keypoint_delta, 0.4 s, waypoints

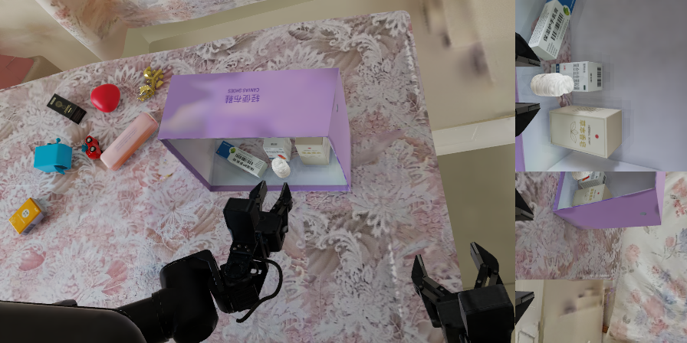R 79 720 90, -16 47 87, 98 0 18, 69. L -203 834 242, 16 46 88, 98 0 -18, 37. Camera 890, -26 91 31, 96 27 0

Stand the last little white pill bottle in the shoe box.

R500500500496500499505500501 L459460469501566445517538478
